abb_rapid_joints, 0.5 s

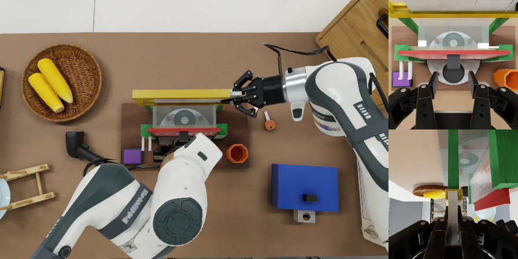R joints 4 29 4 -91 65 110 68, 664 -75 172, -3 88 -48, -100 -3 1, 11. L joints -28 1 -11 -116 19 134 -49, 531 47 195, 38 2 -93, 0 -100 -3, 50. Camera 484 11 870, 13 1 -99, -1 -100 -1
T_ROB_R: MoveAbsJ [4.2,28.8,4.1,-91.3,65.0,110.1,68.1], vmax, fine, tool0;
T_ROB_R: g_MoveTo 10.7;
T_ROB_L: MoveAbsJ [-28.2,1.1,-11.3,-116.5,19.4,134.2,-48.7], vmax, fine, tool0;
T_ROB_L: g_MoveTo 49.9;

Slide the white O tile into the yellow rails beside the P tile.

T_ROB_R: MoveAbsJ [4.3,28.5,6.4,-93.6,70.6,113.1,65.6], vmax, fine, tool0;
T_ROB_R: g_MoveTo 0.3;
T_ROB_L: g_MoveTo 50.3;
